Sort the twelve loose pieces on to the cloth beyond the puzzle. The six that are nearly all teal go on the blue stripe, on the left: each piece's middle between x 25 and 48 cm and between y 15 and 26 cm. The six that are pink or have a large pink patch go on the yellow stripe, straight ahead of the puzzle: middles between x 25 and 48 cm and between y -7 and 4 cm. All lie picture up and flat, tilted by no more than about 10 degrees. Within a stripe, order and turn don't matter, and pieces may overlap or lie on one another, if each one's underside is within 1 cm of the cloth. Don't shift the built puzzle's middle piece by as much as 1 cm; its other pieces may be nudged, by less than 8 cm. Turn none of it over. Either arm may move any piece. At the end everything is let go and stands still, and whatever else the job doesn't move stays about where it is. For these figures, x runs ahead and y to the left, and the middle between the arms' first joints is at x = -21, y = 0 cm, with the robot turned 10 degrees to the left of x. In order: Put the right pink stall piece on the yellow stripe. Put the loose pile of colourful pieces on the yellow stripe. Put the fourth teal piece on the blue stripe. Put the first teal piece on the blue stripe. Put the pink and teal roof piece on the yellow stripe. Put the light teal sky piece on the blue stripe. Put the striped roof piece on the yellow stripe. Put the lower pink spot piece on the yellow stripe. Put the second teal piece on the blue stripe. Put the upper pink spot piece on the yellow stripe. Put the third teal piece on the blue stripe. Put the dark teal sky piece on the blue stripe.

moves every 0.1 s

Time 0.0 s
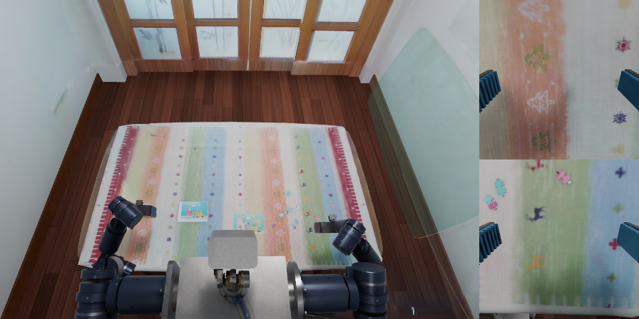C557 R602812362497595532600502503092e635793310 L394815378502597526600498497092e372794321

R500500502500502501500e499500501
R504500506500507501500e498501502
R506499512501514503500e494502504
R508499518501520506500e490503506
R510500523501526508500e487504508
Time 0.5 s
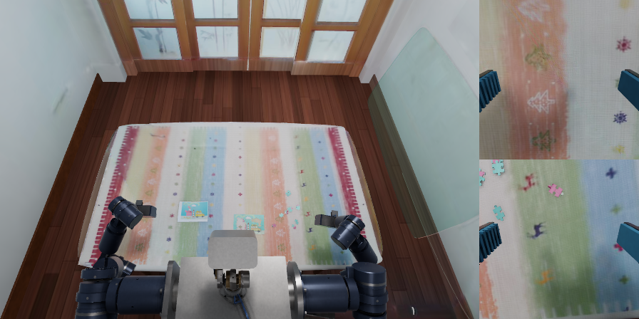C557 R604812368498594534597510479092e632794312 L394816378502597526600498497092e372794321

R510500525501531509500e483504510
R511502526500534511500e481504512
R512505525499537512500e478504512
R512508523498539512500e476504513
R511510520496540512500e474503513
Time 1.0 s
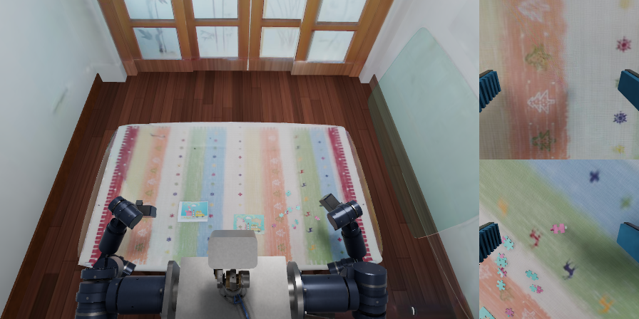C557 R609815382501595532557526422092e620796318 L394816378502597526600498497092e372794321

R509513517495540512500e473502514
R506516513494540511500e473501512
R503519508493539510500e472500511
R499520505492537509500e472499510
R496521502491534508500e473498509
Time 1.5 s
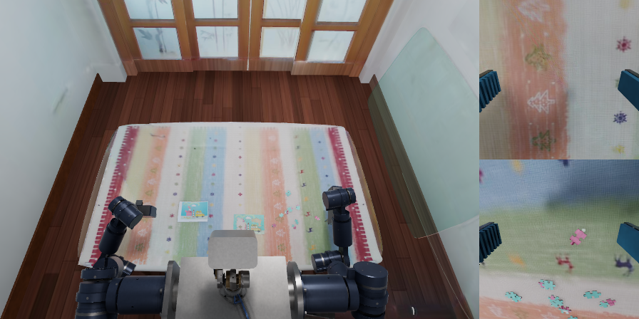C557 R610824387501598519484519403092e605797324 L394816378502597526600498497092e372794321

R494520499491531506500e475498508
R492519496491528504500e477497506
R490517495492523503500e479497505
R490514494493519502500e482497504
R492511494493515501500e486497504
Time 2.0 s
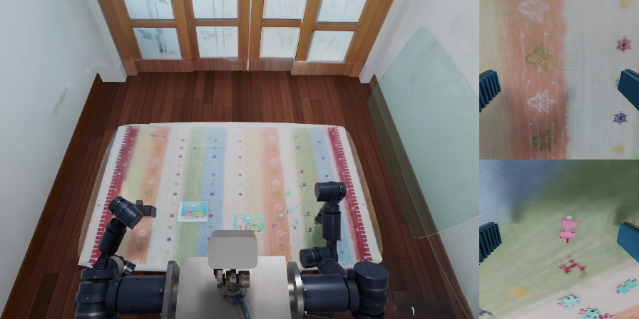C557 R605833385500600504441503419092e593795327 L394816378502597526600498497092e372794321

R495508496495511500500e491497503
R498505498497506500500e495499501
R500502499e499500501
hold
R503499499
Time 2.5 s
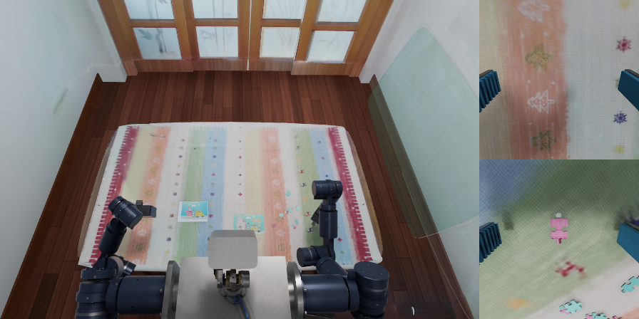C557 R603835384500600500435500424092e591795328 L394816378502597526600498497092e372794321

R503499499
R503500499
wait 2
R500501500500500500460
R500502500500501500460
R500502500500501500460
R500502500500500500469
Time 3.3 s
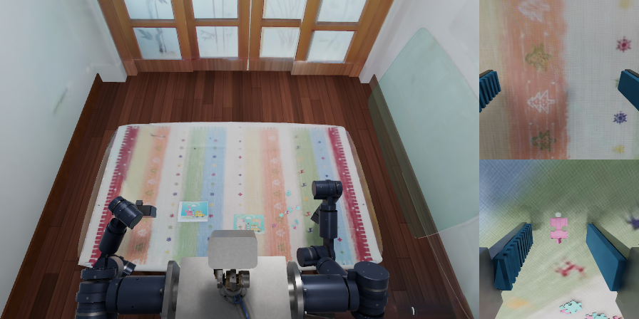C557 R603836384500600500435500424037e591795328 L394816378502597526600498497092e372794321

R500502500500500500482
R500502500500500500494
R500502500
R500503500
R500503500
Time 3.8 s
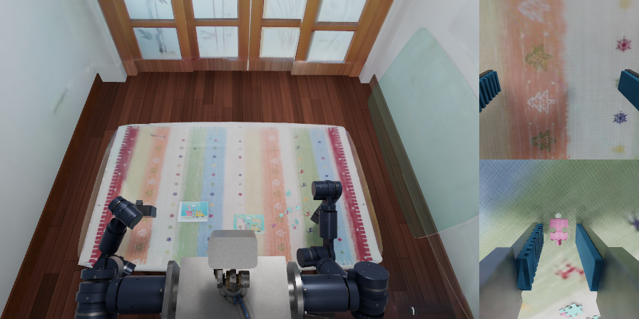C557 R603837384500600500435500424025e591795327 L394816378502597526600498497092e372794321

R500502500
R500502500
R500502500
R500503500
R500503500
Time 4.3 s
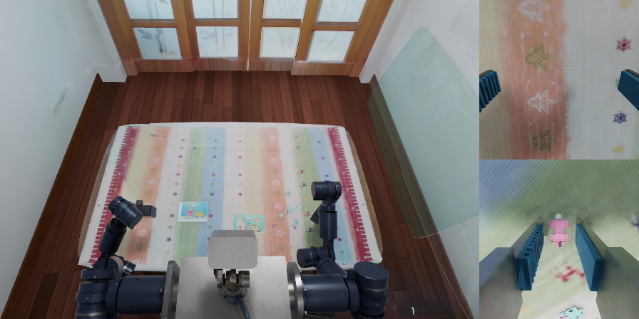C557 R603838384500600500435500424025e591795327 L394816378502597526600498497092e372794321

R501503500
hold
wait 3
R500501500
R499502500
R500502500
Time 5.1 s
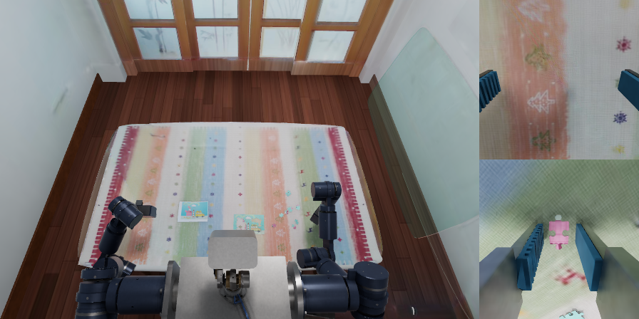C557 R603839384500600500435500424025e591796326 L394816378502597526600498497092e372794321

R500502500
hold
R500502500
R500503500
hold
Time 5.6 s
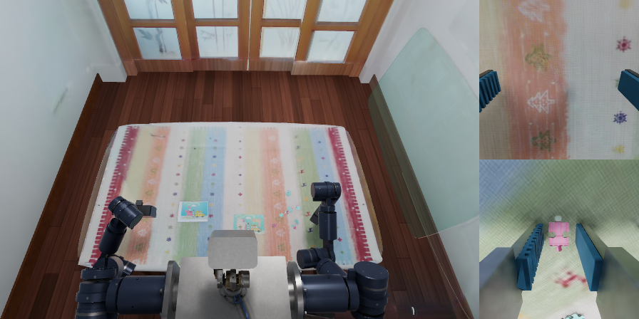C557 R603840384500600500435500424025e591796326 L394816378502597526600498497092e372794321

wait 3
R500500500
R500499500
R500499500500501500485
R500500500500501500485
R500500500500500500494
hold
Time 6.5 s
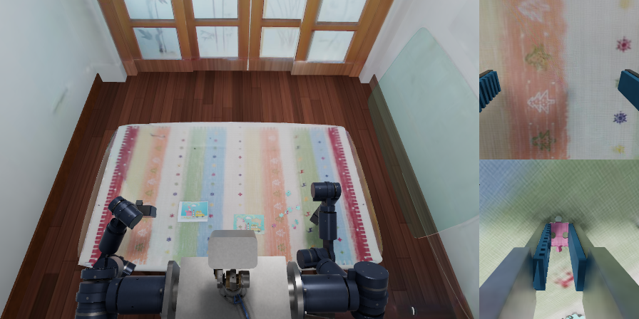C557 R603840384500600500434500425013e591796326 L394816378502597526600498497092e372794321

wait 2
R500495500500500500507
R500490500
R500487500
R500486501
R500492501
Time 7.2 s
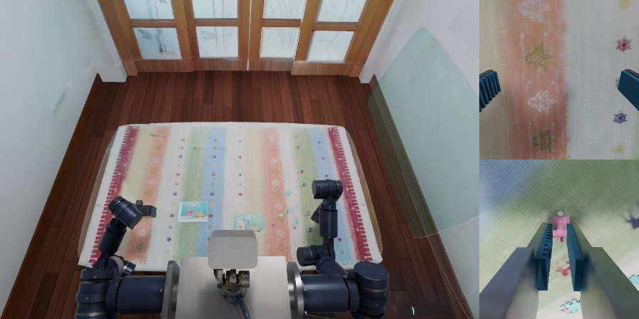C557 R603835384500600500434499425011e591794328 L394816378502597526600498497092e372794321

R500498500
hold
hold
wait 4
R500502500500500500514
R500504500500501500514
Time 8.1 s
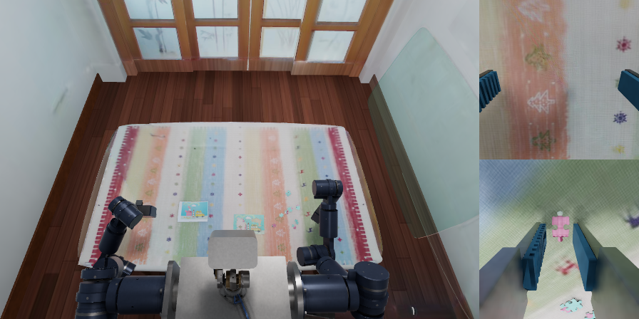C557 R603835384500600499434499425023e591794328 L394816378502597526600498497092e372794321

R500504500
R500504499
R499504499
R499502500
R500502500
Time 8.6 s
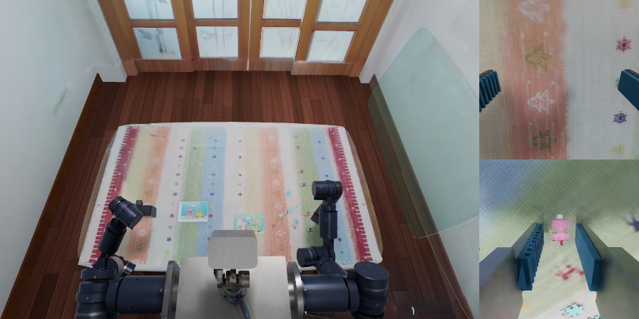C557 R603836384500600500434500425025e591795327 L394816378502597526600498497092e372794321

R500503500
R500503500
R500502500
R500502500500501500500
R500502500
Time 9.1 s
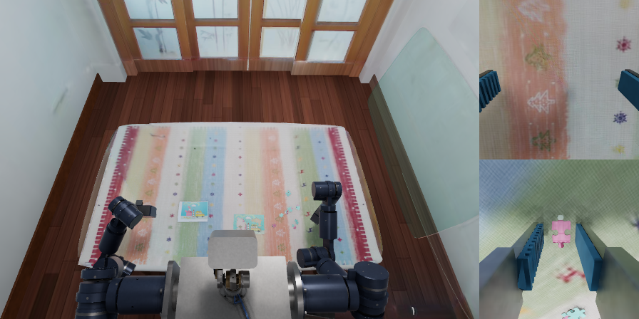C557 R603838384500600500433500426025e591795327 L394816378502597526600498497092e372794321

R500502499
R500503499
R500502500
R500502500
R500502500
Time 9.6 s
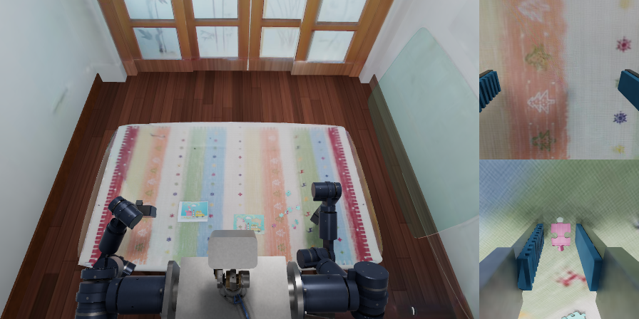C557 R603839384500600500433500426025e591796326 L394816378502597526600498497092e372794321

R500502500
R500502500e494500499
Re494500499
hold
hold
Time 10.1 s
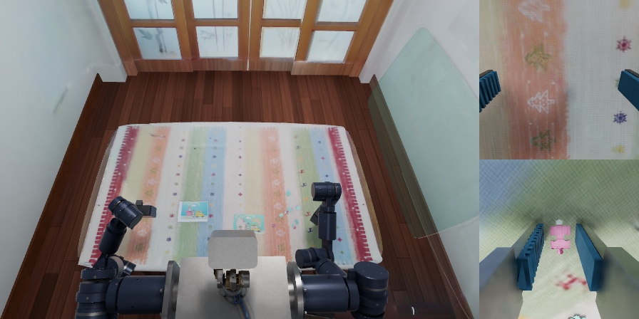C557 R603839383500600500433500426025e589796326 L394816378502597526600498497092e372794321

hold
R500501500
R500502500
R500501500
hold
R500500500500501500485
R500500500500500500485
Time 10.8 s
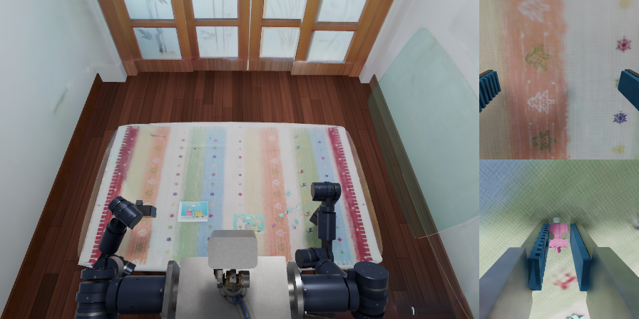C557 R603840383500600500433500426015e589796326 L394816378502597526600498497092e372794321

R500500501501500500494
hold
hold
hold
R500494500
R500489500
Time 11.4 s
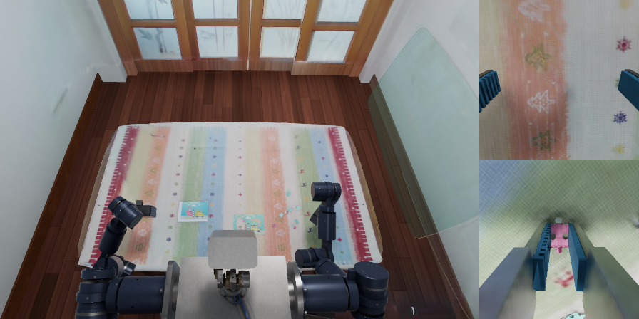C557 R603838383500600500433500426014e589795326 L394816378502597526600498497092e372794321

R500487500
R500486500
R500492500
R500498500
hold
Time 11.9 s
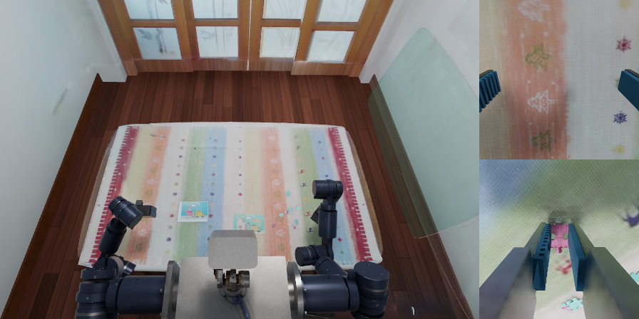C557 R603834384500600500432500426014e589794328 L394816378502597526600498497092e372794321

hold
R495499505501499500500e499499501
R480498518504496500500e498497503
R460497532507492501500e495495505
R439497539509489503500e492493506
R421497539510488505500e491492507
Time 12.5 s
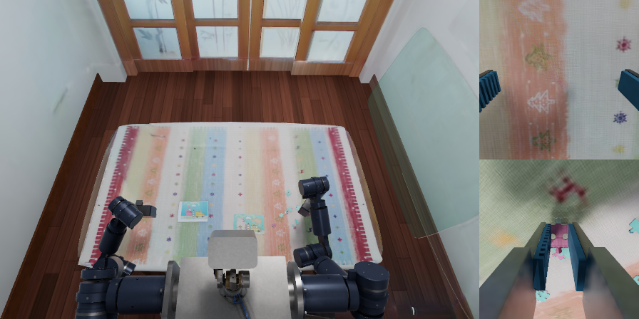C557 R582833397496599511442507419014e586792330 L394816378502597526600498497092e372794321

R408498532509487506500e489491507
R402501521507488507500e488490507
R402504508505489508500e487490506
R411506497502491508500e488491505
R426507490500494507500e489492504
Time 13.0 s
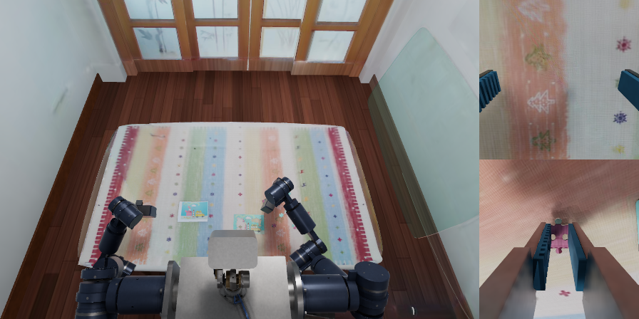C557 R534835403480596518456508410014e581787333 L394816378502597526600498497092e372794321

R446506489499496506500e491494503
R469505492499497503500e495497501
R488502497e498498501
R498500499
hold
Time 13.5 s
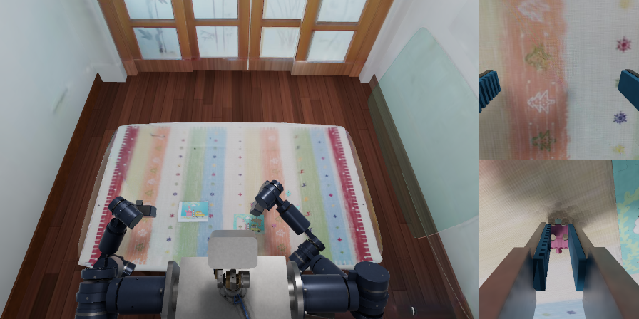C557 R522836400476596516459505409014e578785334 L394816378502597526600498497092e372794321

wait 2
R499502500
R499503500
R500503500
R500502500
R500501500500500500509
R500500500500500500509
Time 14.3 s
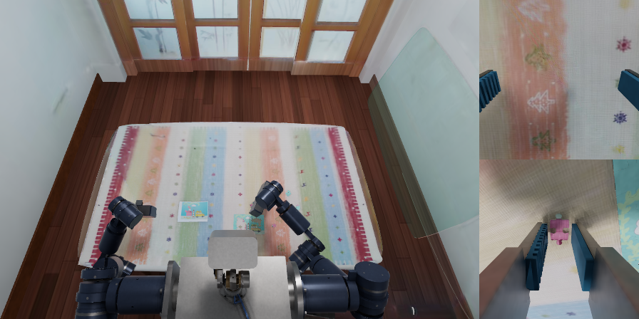C557 R522837400476596516459505409021e578785334 L394816378502597526600498497092e372794321

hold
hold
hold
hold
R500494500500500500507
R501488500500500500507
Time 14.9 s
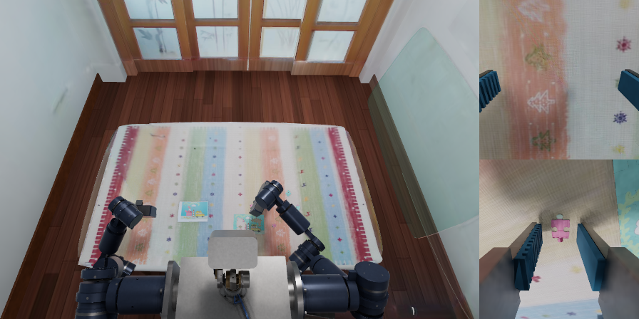C557 R522836400476596516459505409028e578785334 L394816378502597526600498497092e372794321

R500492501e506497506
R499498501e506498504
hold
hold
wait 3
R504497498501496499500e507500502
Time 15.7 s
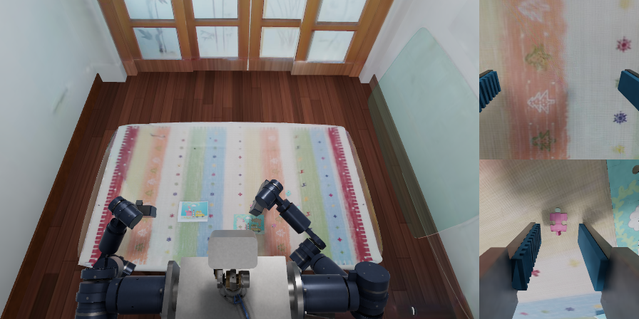C557 R522834400476596516460505408029e581784336 L394816378502597526600498497092e372794321

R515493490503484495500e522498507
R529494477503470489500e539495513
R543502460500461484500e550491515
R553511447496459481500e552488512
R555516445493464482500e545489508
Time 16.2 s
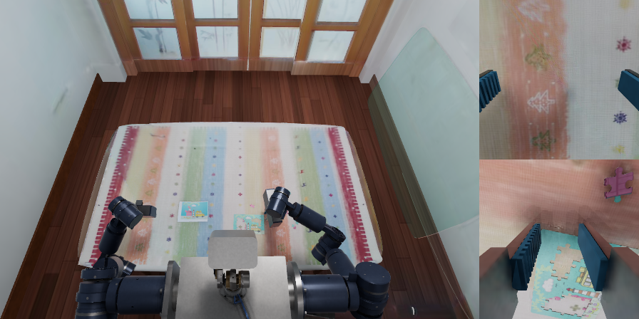C557 R541835381492600505523507403029e599781341 L394816378502597526600498497092e372794321

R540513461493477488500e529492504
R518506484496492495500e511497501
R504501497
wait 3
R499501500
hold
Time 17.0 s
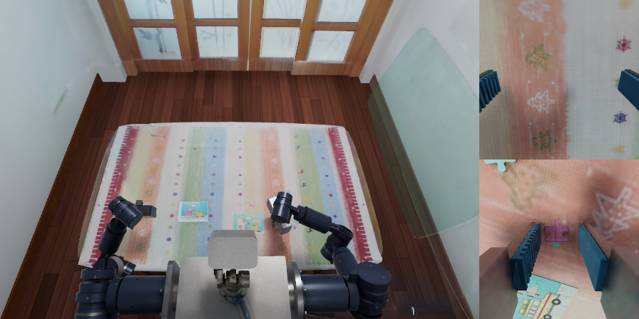C557 R548838374500600500536500407029e606779342 L394816378502597526600498497092e372794321

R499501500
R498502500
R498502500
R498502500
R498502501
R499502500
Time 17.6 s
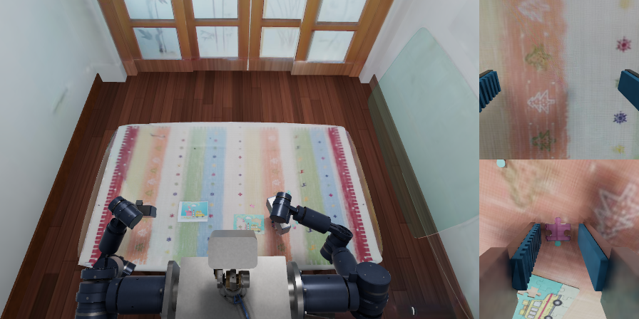C557 R548838374500600500536500407029e605779342 L394816378502597526600498497092e372794321

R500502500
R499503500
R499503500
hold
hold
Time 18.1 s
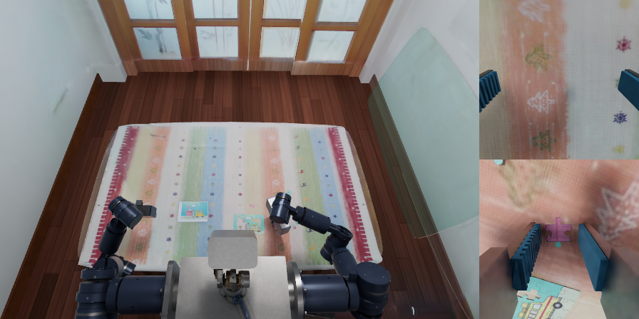C557 R547839374500600500536500407029e605779342 L394816378502597526600498497092e372794321

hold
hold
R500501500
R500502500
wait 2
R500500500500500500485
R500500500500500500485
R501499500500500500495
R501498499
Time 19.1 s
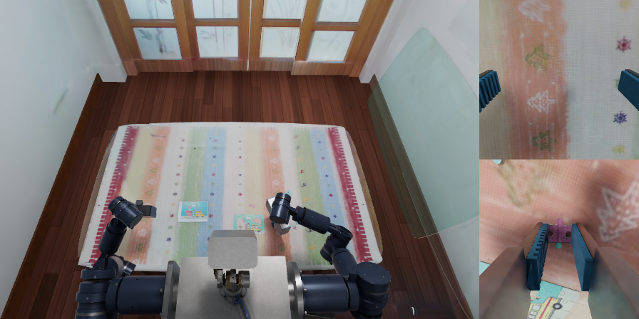C557 R547839374500600500536500407018e605779342 L394816378502597526600498497092e372794321

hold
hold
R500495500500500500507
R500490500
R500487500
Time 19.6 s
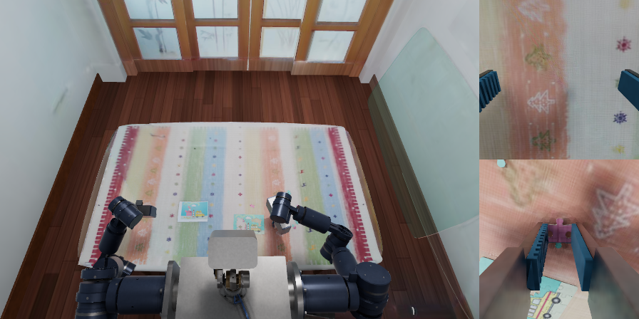C557 R548837374500600500536500407018e605779343 L394816378502597526600498497092e372794321

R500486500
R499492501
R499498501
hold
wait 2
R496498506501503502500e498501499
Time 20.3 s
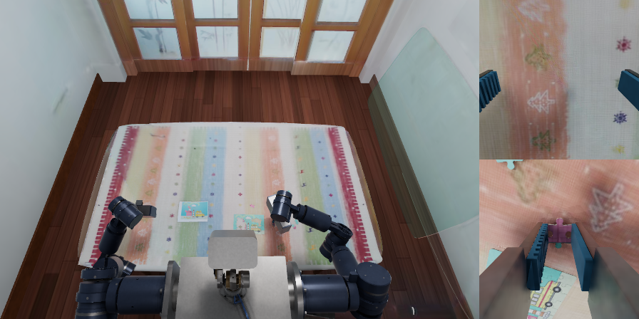C557 R547834374500600500536500407018e604778343 L394816378502597526600498497092e372794321

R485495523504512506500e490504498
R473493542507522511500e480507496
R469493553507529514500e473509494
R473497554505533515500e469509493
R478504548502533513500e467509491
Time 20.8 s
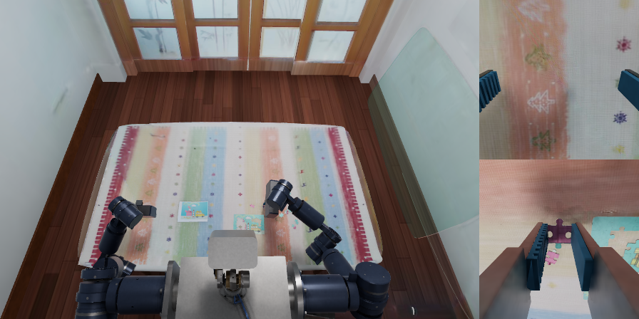C557 R535831398482597515486512402018e594781341 L394816378502597526600498497092e372794321

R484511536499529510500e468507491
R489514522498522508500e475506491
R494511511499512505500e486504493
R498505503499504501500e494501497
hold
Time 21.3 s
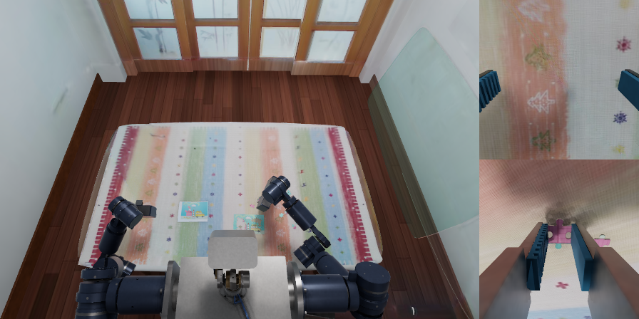C557 R531836407477596518459508409018e584784337 L394816378502597526600498497092e372794321

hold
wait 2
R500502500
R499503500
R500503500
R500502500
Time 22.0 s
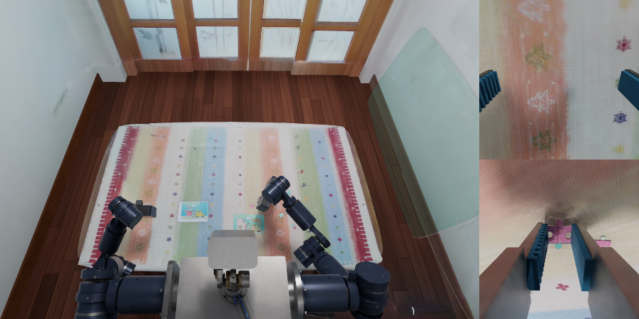C557 R531837407477596518459508409018e584784337 L394816378502597526600498497092e372794321

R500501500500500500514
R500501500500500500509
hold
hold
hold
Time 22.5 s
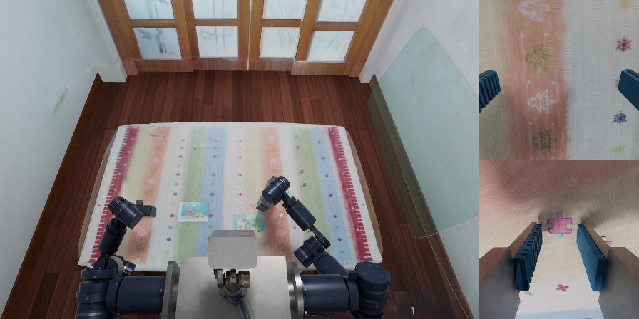C557 R531837407477596518459508409027e584784337 L394816378502597526600498497092e372794321

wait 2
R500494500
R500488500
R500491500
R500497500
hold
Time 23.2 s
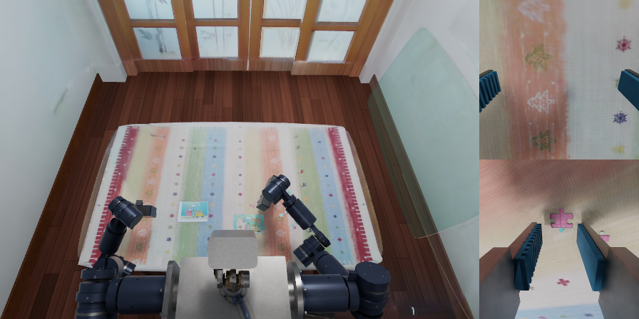C557 R531835407478596518459508409027e585783338 L394816378502597526600498497092e372794321

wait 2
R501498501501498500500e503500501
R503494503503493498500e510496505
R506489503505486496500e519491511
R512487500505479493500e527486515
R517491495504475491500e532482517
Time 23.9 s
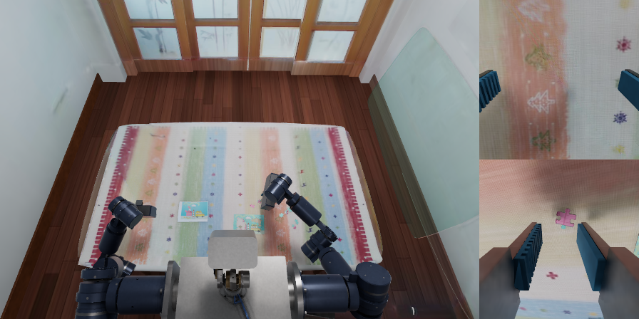C557 R534830406480596519484516402027e592778343 L394816378502597526600498497092e372794321

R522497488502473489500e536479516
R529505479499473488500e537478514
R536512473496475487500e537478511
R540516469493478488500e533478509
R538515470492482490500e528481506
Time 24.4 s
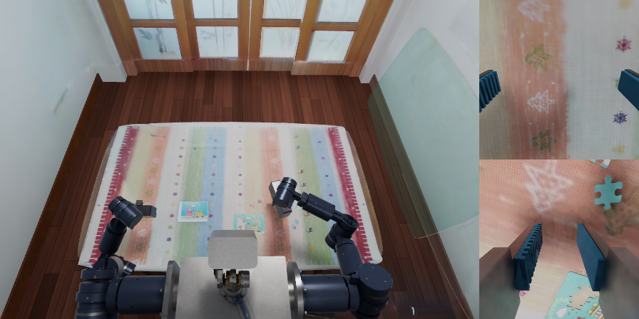C557 R550835393494600506533508406027e609768350 L394816378502597526600498497092e372794321

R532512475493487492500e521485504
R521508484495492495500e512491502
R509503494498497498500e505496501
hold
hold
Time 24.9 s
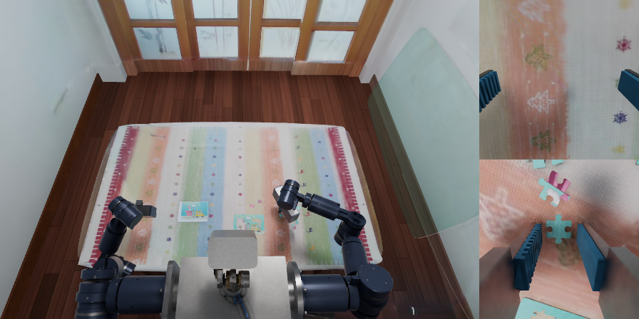C557 R557837388500600500543500410027e615765350 L394816378502597526600498497092e372794321

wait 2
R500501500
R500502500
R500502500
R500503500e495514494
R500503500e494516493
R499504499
